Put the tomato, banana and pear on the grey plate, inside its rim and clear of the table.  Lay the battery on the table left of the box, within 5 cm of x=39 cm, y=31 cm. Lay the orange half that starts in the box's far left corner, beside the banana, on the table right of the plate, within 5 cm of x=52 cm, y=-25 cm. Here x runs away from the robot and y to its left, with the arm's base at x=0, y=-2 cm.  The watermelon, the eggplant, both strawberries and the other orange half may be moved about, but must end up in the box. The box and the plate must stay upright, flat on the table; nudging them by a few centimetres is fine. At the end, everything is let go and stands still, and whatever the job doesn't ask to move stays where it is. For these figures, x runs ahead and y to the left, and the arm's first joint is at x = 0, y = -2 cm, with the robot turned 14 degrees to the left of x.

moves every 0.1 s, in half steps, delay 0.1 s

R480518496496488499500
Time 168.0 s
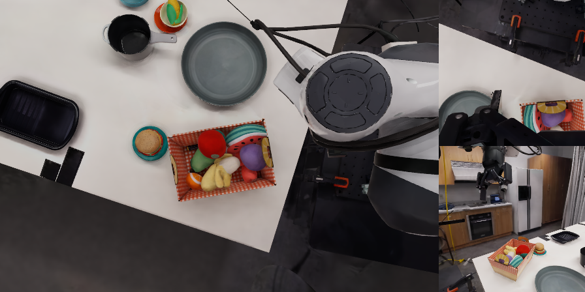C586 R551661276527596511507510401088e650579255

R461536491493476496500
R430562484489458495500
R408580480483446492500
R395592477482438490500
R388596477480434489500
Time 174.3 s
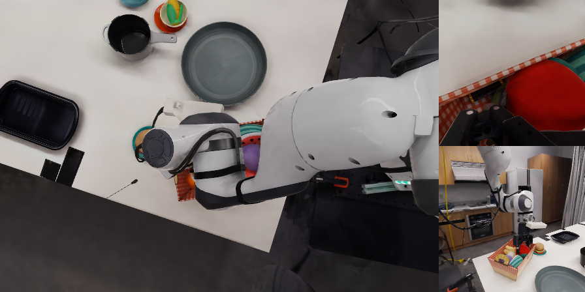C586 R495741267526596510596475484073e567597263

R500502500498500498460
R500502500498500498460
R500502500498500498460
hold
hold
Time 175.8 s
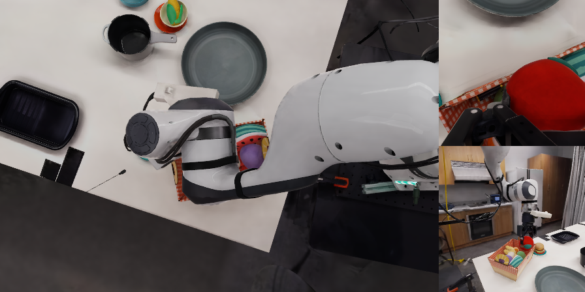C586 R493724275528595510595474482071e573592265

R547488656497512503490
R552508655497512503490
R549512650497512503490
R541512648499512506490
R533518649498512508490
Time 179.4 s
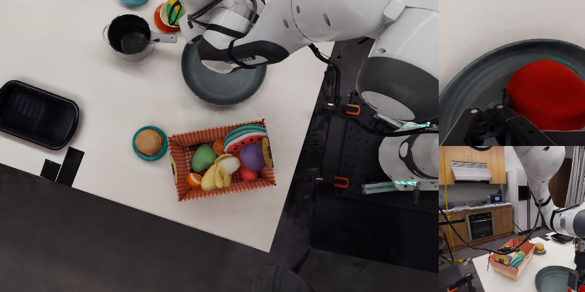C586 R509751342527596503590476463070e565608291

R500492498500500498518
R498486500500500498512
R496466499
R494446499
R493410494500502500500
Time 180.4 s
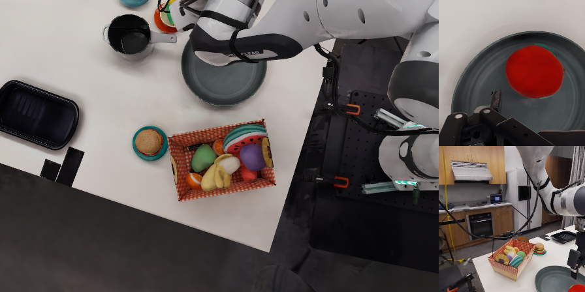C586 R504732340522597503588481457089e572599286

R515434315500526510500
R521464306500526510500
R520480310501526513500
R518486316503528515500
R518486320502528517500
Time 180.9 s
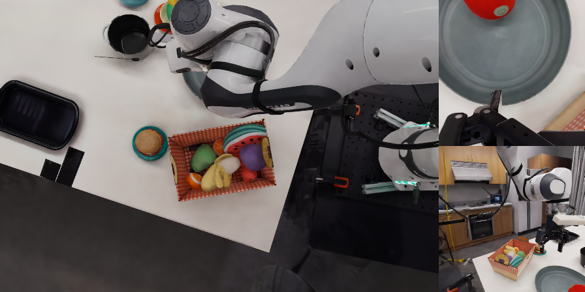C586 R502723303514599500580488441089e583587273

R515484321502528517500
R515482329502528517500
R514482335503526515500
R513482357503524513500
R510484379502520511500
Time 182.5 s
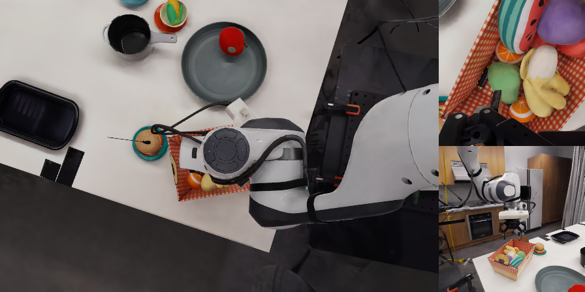C586 R502721256500600499564499423089e592581260

hold
hold
hold
hold
hold
R502528498502500498489
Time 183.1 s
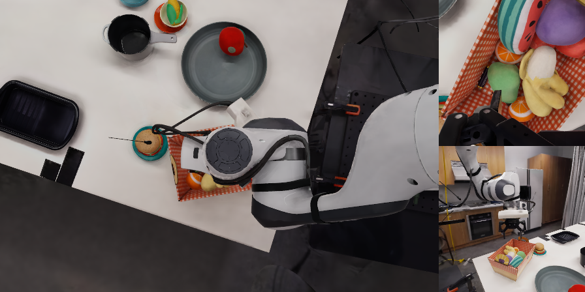C586 R503720256500600499564500423089e593580260

R507556495500500498489
R508594493500500500491
R506626491
R502632492
R497626493
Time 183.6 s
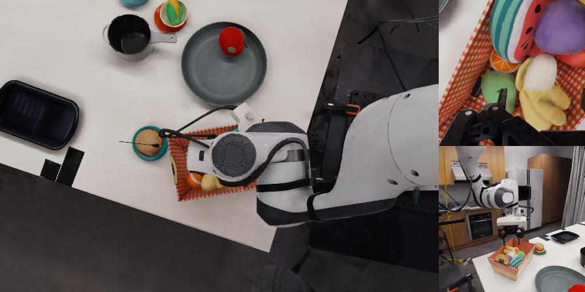C586 R505731255500600500564500423078e588583260

R491604496
R486586499
R481566502
R477556503
R477540503
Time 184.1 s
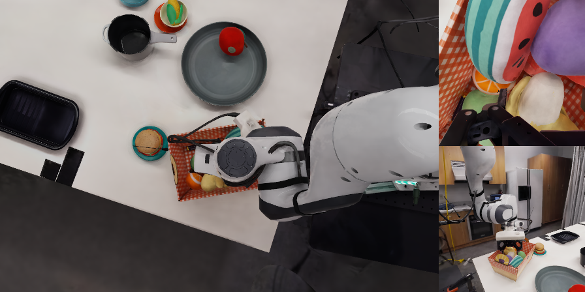C586 R507747254501600499564499423078e576590261

R479528503
R479520503
R481516504
R481514504
R483514504
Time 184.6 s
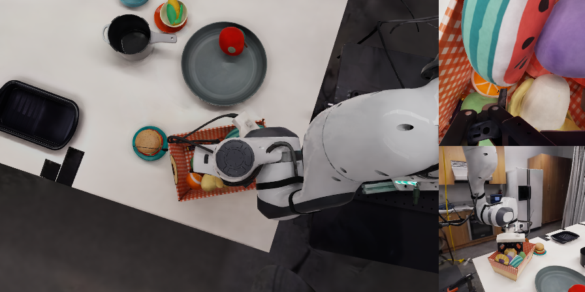C586 R507749254501600499564499423078e573592261

R485514503
R489512502
R494508501
hold
hold
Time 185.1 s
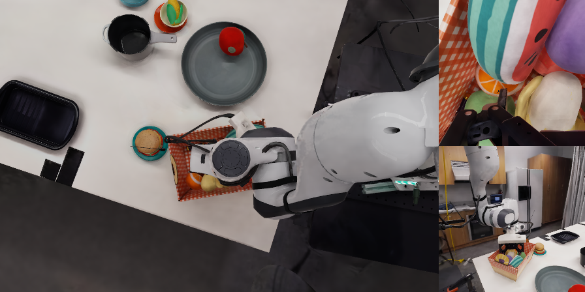C586 R505751254500600500564500423078e571593261

R502496500
R502496500
R502496500
R502496500
R502496500
R504496501
R504496501
R504496501
R504496501500500500460
R504496501500500500460
R504496501500500500460
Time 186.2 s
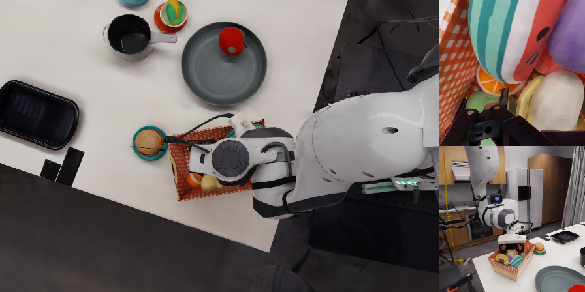C586 R504751254500600500564500423070e571594261

R504496501500500500460
R504496499500500500460
R504498499500500500460
R504498499500500500460
R504498499500500500460
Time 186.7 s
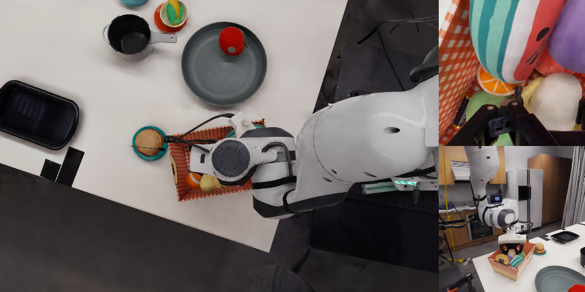C586 R504751254500600500564500423049e571593261

hold
hold
hold
hold
R496480501
R496458501
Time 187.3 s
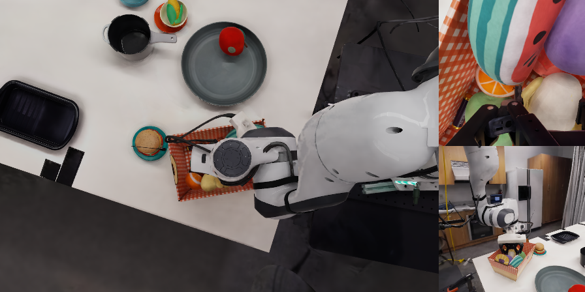C586 R505750254500600500564500423049e572592261

R495422505
R498392508
R502360519499504496490
R506340530499508496490
R515360571497510495490
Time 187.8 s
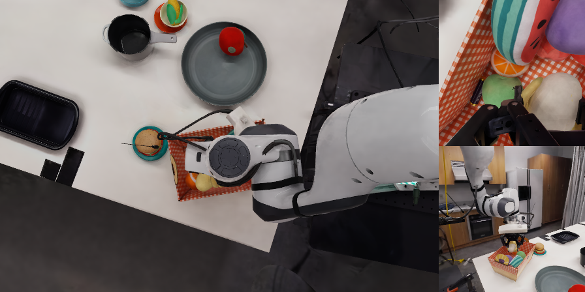C586 R502736256499600501563502422049e581586261

R526388606497512497490
R534438641495512497490
R538476660495512497490
R537500664495512495490
R534508661495510495490
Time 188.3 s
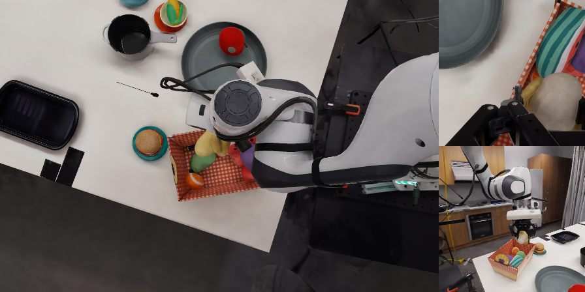C586 R506718282498600502554503416049e597579265

R529516656495510497490
R523522655495510497490
R514558640495510497490
R504590630494510499490
R492620592494508499490
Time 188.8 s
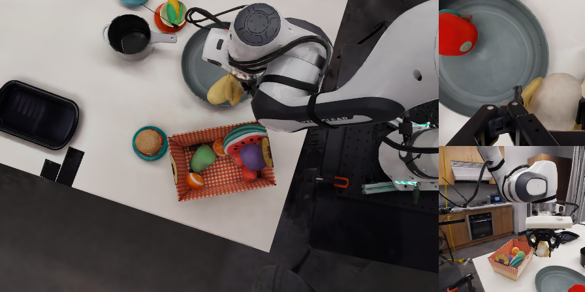C586 R513720308499600502546502411049e596580271

R486636564494506499490
R480630536
R475616521
R474594515
R475578513
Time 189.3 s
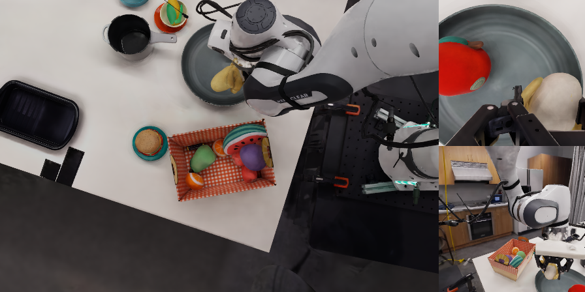C586 R515740317501600501541501409049e582588278

R477562511
R479554512
R481540510
R481530510
R483522511
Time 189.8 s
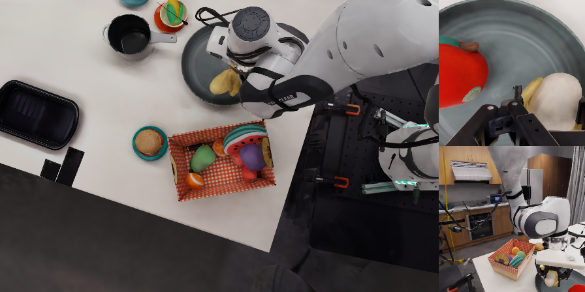C586 R514748318501600501541501409049e576593281

R483518511
R484518509
R484518509
R488518508
R490514506
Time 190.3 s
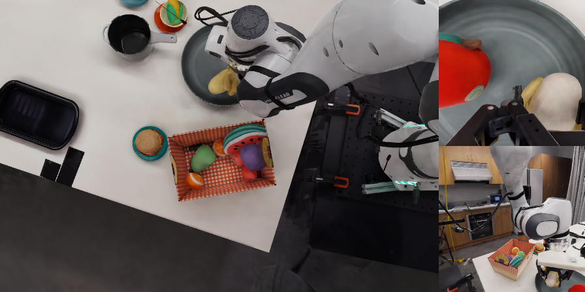C586 R513749318500600500542500409049e575594282

R495510503
R498502500
R500498498
R500496498
R502496498
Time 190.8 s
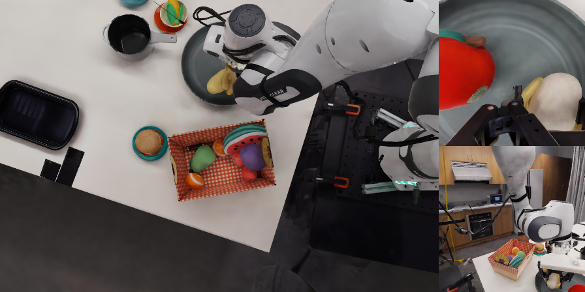C586 R512751319500600499543499410049e573596283

R502496498
R502496498
R502496498
R502496498
R502496498
R502496498
R502494498500500500526
R502494498500500500526
R502488498500500500526
R502484498500500500519
R505468497500500500509
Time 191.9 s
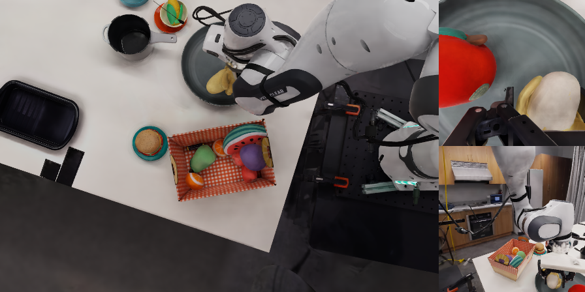C586 R511750319500600500543500410070e574595283

R507454497
R510426494
R512404490501498496500
R507380469503492497500
R504362446507486497500
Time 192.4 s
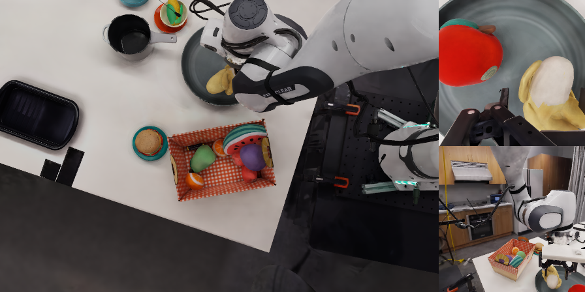C586 R509740319497600500543501410074e580591280

R491380404509484498500
R483404371509484498500
R476444349509482498500
R470476342509482498500
R467496343511484498500
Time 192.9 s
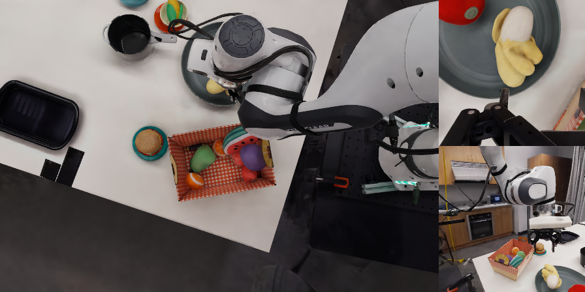C586 R502721300495600503555506416074e591582270

R462504348511484498500
R460504358513484499500
R456504367512486501500
R455504390510488500500
R455508408508490500500
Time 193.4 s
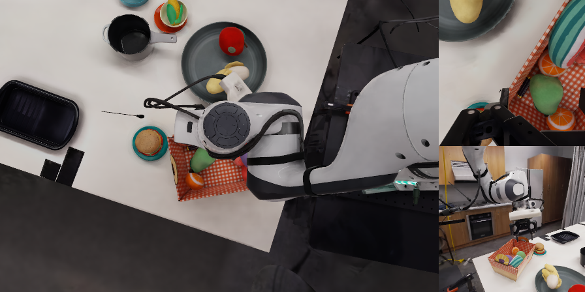C586 R496720269493599507565510425074e591581263

R460512430508494500500
R463514445507498497500
R472514467507502497500
R481514485505502495500
R488514499505504495500
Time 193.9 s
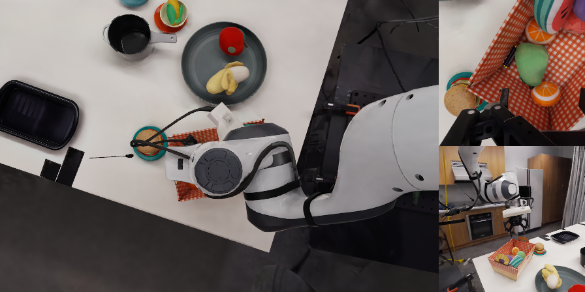C586 R491719256491599509569513428074e589582260

R491512504505504495500
R491512504505504495500
R493512505505504495500
R491510502
R494508501
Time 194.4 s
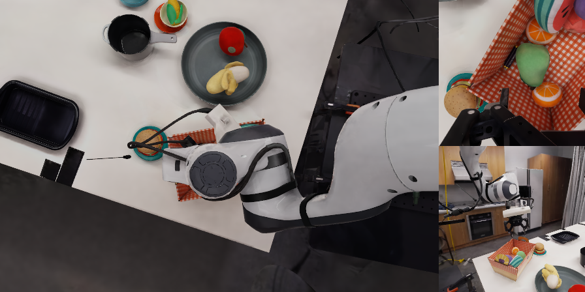C586 R490720256492599510568513428074e587583260

R496504501
hold
hold
hold
hold
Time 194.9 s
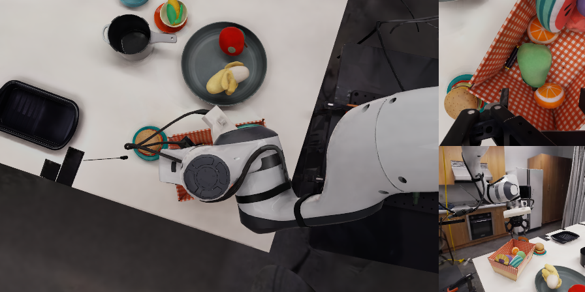C586 R489721256493599511567513427074e585584259

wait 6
R504522501
R503544503
R505582505
R501616506
R499632506
R495638505497498503500
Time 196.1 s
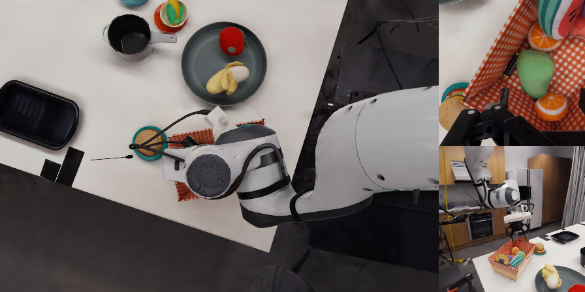C586 R490730258494599512568513428074e580587259

R491620504
R485602503
R480580500
R476566499
R478554497
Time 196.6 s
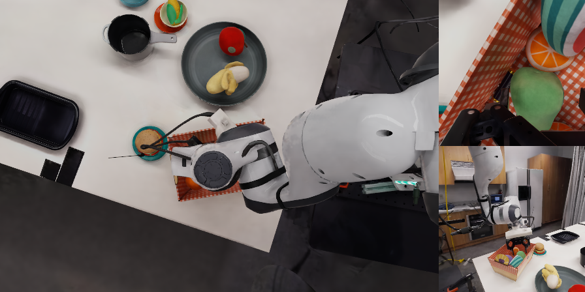C586 R491749260494599512569512428074e568596259

R480546498
R482534498
R484524497
R485516495
R487512495
